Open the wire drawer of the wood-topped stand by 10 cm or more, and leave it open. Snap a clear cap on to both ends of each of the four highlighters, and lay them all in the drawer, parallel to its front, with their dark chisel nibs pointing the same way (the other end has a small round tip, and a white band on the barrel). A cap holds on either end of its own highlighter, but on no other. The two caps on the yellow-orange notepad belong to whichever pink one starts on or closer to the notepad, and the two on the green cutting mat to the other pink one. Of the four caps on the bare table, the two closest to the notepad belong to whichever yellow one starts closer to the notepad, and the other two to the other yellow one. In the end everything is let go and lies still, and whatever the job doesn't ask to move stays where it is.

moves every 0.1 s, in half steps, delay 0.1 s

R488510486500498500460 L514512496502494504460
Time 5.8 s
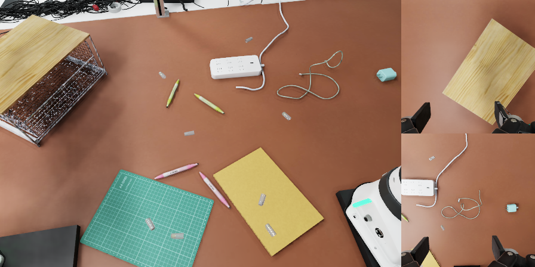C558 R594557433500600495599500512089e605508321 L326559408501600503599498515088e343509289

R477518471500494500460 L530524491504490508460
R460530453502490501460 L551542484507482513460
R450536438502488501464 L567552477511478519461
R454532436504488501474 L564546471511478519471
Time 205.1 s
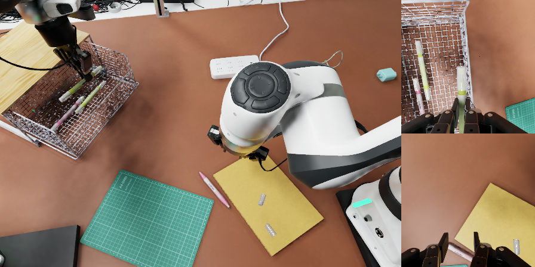C558 R513644328500596527590512457040e603506296 L410632383514598486584481450012e355512294

R552524437501498488500 L403538452518486522490
R540516450502498491500 L423530459515488517490
R538514451502498491500 L440544470516488515490
R538514451500498490500 L452558480518488516490
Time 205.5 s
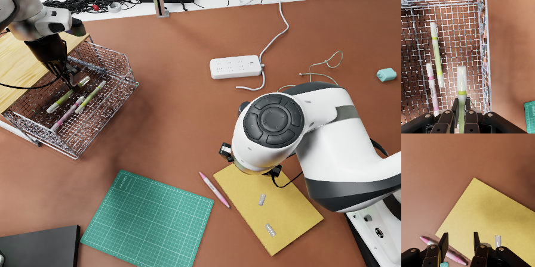C558 R520648320504596529591508459040e604506294 L400638378505600492586492450012e355510289

R541516445500498490500 L458574485519488518490
R542520441499498489500 L470588486518488519490
R539520444499500492500 L481594492516488518490
R532516454499500492500 L489582494513490513490
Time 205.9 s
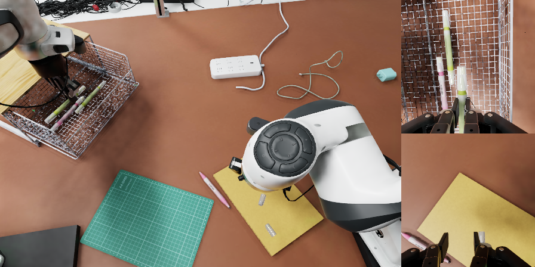C558 R527652313508595529591504460040e605506292 L394648376494600500587505452012e355511290

R524516463499500494500 L491572498509490507490
R516516470 L489562501509490505490
R513516474498500496500 L488552503508490503490
R505512478 L489540501507492501490
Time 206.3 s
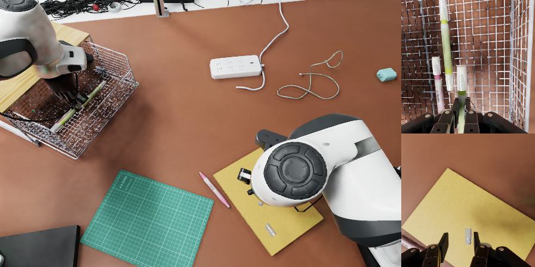C558 R532655309511595530591503460040e605506291 L393659376488599504587512453012e356513298

R498512480 L492532501506492499490
R492512484 L492526501504492498490
R490514484 L492522501504492498490
R490516484 L493522502504492498490
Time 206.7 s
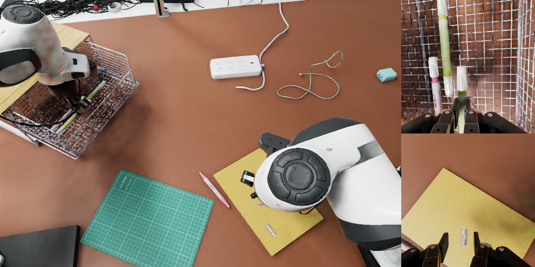C558 R533656308511594531591502459040e605506291 L392664376487599504587514453012e357515302

R488516486 L493518502504492498490
R487514487 L495518503504492498490
R486512489 L495518503505494497490
R485510490 L496514505505494497490
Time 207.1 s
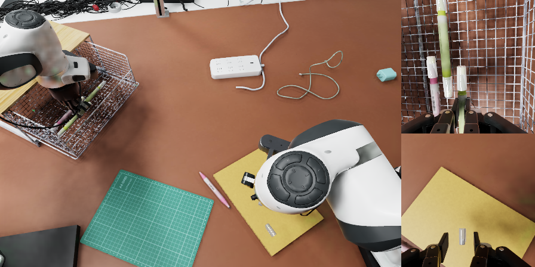C558 R534657308512594531591502459040e604506291 L391666376487599504587514454012e357516303

R485508490 L498510503504494498490
R485506493 L497506500504492498490
R488504496 L499502502504492498490
R488502499 L498500503504492498490
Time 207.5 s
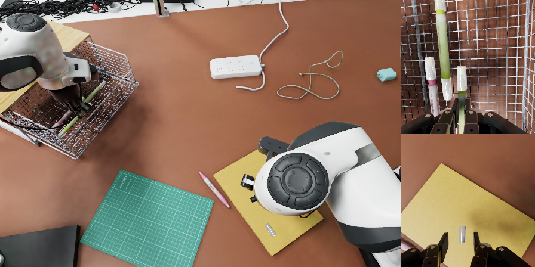C558 R533658306511595530591502460040e603506292 L391668377487599505587514453012e357517305

R491500498 L498500503504492498490
R494498501 L497500500504494498490
hold
L497502495
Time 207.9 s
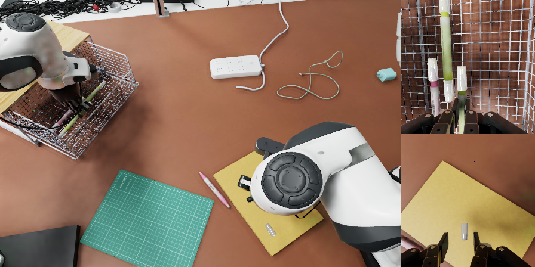C558 R532658306512595529591501459040e601506292 L391668378487599506589514456012e357517305

R503498502 L498502493
R503498502 L498500493
R503498502 L498498496
R503498502 L498498499
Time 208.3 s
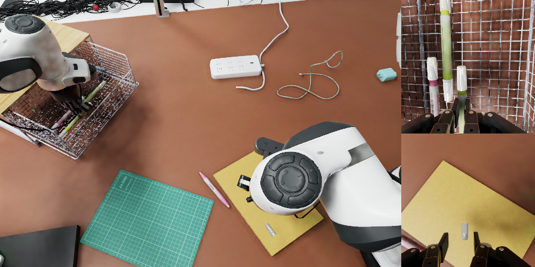C558 R531658306512595529591501459040e601506292 L391668377488599506589514457012e357517305

R503498502 L498496499
R503498502 L498496499
R503498502 L498496499
R503498502 L498496499
R503498502 L498496499
R503498502 L498496499
R503498502 L498496499
hold
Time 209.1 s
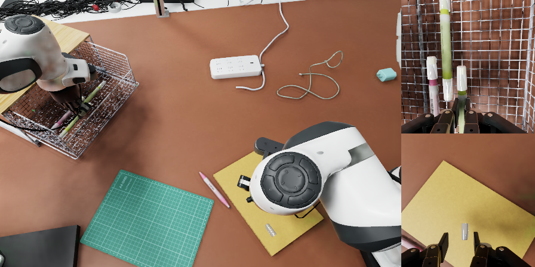C558 R532658306512595529592501460040e601506292 L391668377488599506589514457012e357517304

hold
hold
hold
hold
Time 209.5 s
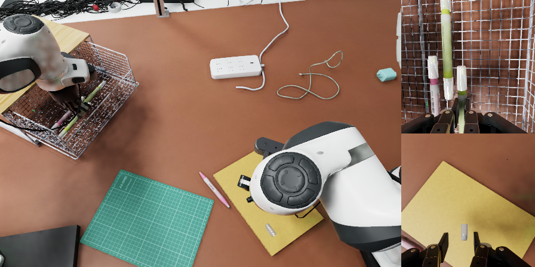C558 R532658306512595529592501460040e601506292 L391668377488599506589514457012e357516304

hold
R504516501 L500500500500500500514
R507532501500502500500 L500500500500500500509
R509550502 L500500500500500500509
R505562494497506500500
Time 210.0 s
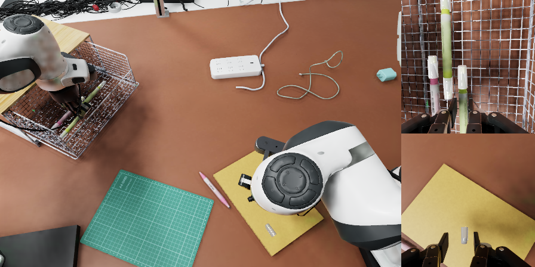C558 R533658308512594531592501461040e600506293 L391668377488599506589514457020e357516304

R503566487494508501500
R499562479492508501500 L500500500
R493554477492508501500
R489546476492506501500
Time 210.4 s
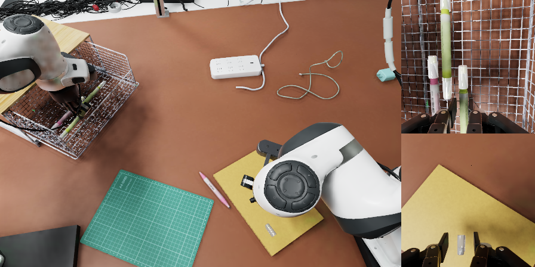C558 R535665310513594532592501460040e593507296 L391668377488599506589514457021e357516304

R485540478493506502500
R483538476493506502500
R485538478493506502500
R485532478493506502500
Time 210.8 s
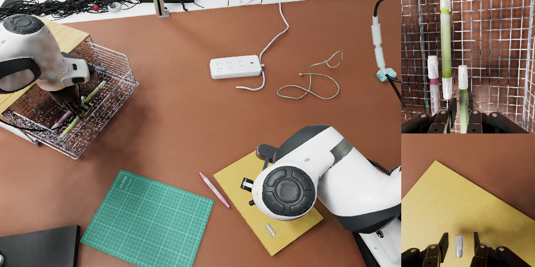C558 R535668309513594532592501460040e588508299 L391668377488599506589514457021e357516304

R486530479492506504500
R485528480492506504500 L500500500
R486524482492506504500
R486522482493506502500
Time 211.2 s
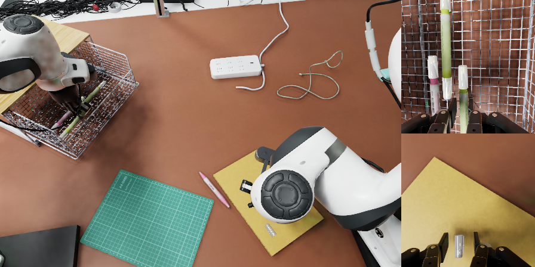C558 R535670309513594532591501460040e585509301 L391668377488599506589514457021e357516304

R488520480493504502500
R486518482493504502500
R489518481493504502500
R488516483493506502500
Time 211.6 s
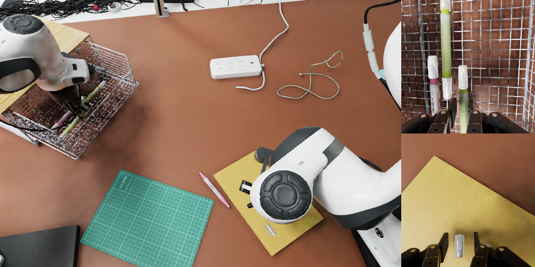C558 R534671309513594532591501460040e584509302 L391668377488599506589514457021e357516304

R491516485493504502500 L500500500
R493512489494504501500
R497508495
L500500500
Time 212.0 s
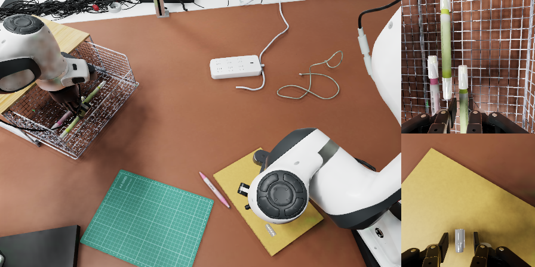C558 R533673307513595529591500458040e582510303 L391668377488599506589514457021e357516304

hold
R502496501
R502496501
R502496501
R502496501
R502496501
R502496501
R502496501
R502496501
R502496501
R502496501 L500500500
R502496501
R503496500
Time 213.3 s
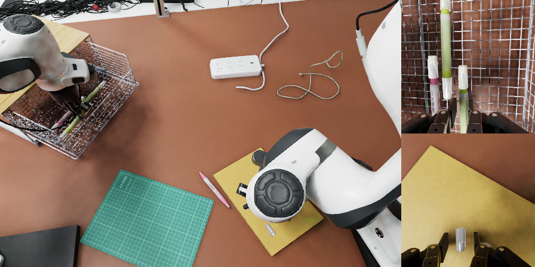C558 R533673307513595528590500457040e581510304 L391668377488599506589514457021e357516304

R506498499
R506500499
R504500498
hold
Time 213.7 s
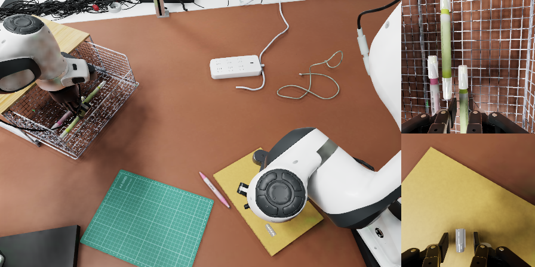C558 R533673307513595529590501457040e581510304 L391668377488599506589514457021e357516304

hold
hold
hold
R498500499500500500460 L504482498
R498500499500500500460 L508462496
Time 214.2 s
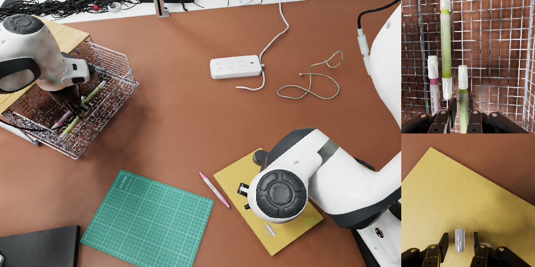C558 R533673307513595529590501457038e582510303 L391668377488599507589514457021e357516303

R500480500500500500464 L513426493498492499519
R500462500500500500473 L516396487497484498519
R497430510503500502483 L515364484498476496516
R497404526508502506488 L515344484498474496506
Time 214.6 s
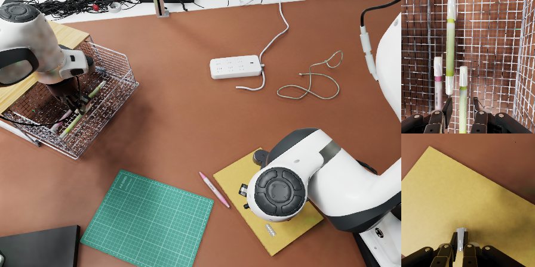C558 R533672306514595527590500456012e583509303 L393661377488599507591514461033e357514299

R495404555511502509488 L532366472498474496500
R495414577513504510488 L551396461498476496500
R495430593513504510490 L570426451497476495500
R501458572509504505490 L559460460497482495500
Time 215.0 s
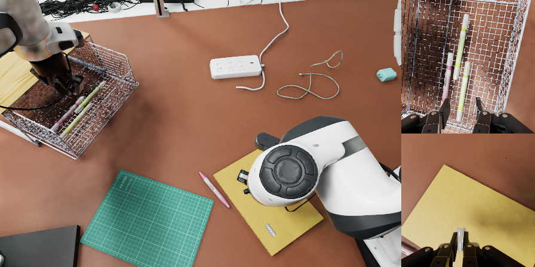C558 R530660310510595529589505454012e598506293 L396641375489599507596513474039e355509283

R503468574508506503490 L568486459495482493500
R502474578506506502490 L575502457494480495500
R498470593506506505490 L587510449494476495500
R500476581506504502490 L576510456494482495500
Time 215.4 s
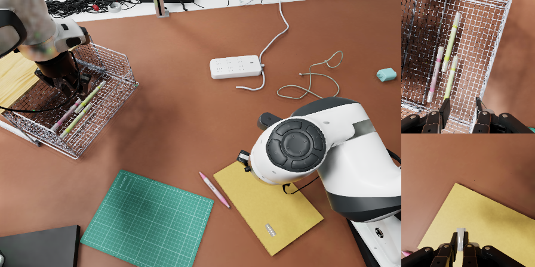C558 R529653321506594533586512451012e605506290 L405636369490599508598511484039e356508278

R500476584506504505490 L582514455494480495500
R500474584506504505490 L585518457492478494500
R498470593507504508490 L594520452492476494500
R499476578505502507490 L584518462492482494500
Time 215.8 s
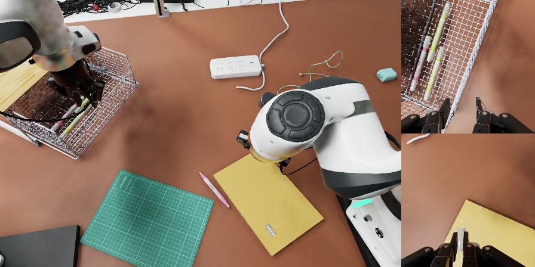C558 R529649332505593535584515448012e607506289 L415637363490599507599510493039e358508277

R502476578505502507490 L588518463492480494500
R505476578505502507490 L592518461492478494500
R506472586505504507490 L600520457493476492500
R507478572505502504490 L588518463492480494500
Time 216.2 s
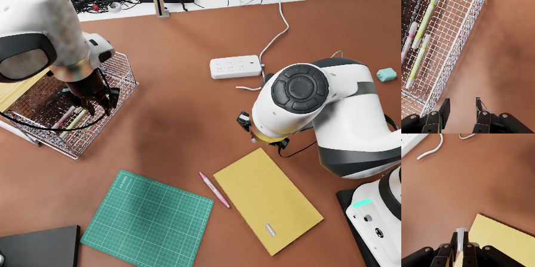C558 R529645343502593537581520445012e609506289 L424639357491599507600508502039e360508279

R507478569505502504490 L591518462492480494500
R506478566503502505490e506498512 L594518462492478494500
R507476572505502507490e504498514 L602520458494476495500
R506482561 L589518465494482495500
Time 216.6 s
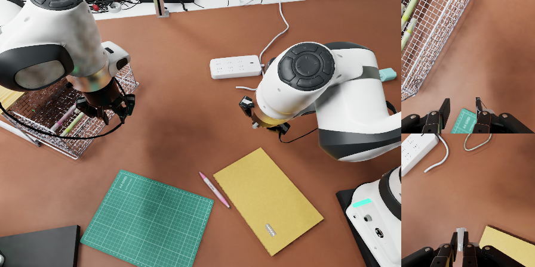C558 R530643350500592539579523444012e610506288 L433641351493600506599507510039e362509281

R505482555503500502490 L590520464494482495500
R505484552503500502490 L591520465495480496500
R504480557505500504490 L599522461495478496500
R503484551 L586520469495482496500
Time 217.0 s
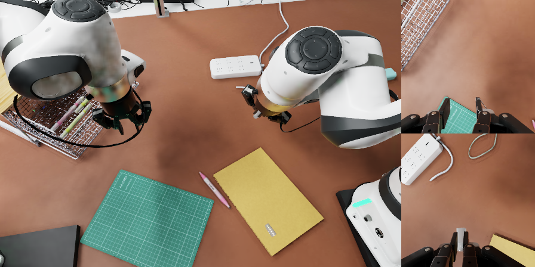C558 R531640357498591540577527442012e612506289 L445643344495600504598504521039e365511285

R503486548503500502490 L589522465495482496500
R502488545 L590522467495480496500
R504486547503500502490 L599524461495478496500
R503490541 L586522469494482498500
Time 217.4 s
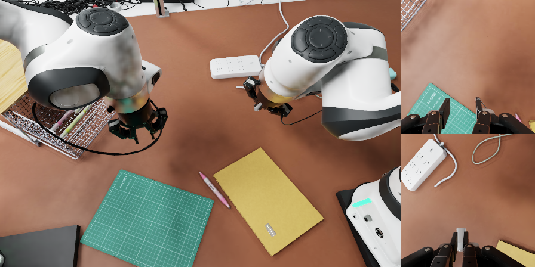C558 R532638362496591541576529442012e612506288 L456645339496600504595503530039e369513288

R503492535 L590522467494482498500
R502492532 L591524465494480498500
R502492530503498500490 L598524460496478499500
R500494528 L583522466496482499500
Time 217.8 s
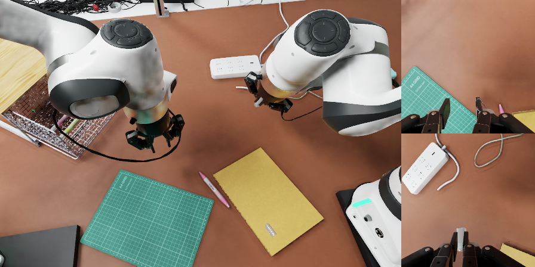C558 R532637364495591542575531441012e612506288 L467646333498600503592501539039e374516291

R500496526 L584524465494482501500
R501498524 L586526466494480501500
R501498521 L593526464494476501500
R501498521 L598530460496476502500
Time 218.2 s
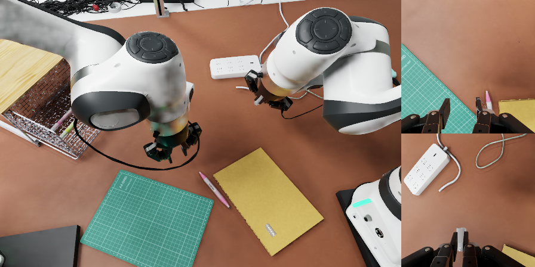C558 R532636365495590543575532442012e612506288 L477648326500600502588499547039e380519294

R499500517 L598532460496476502500
R499502512 L585530470496480502500e562554531
R498504506 L575530476496482502500e557552527
R496506502 L565530482496484502500
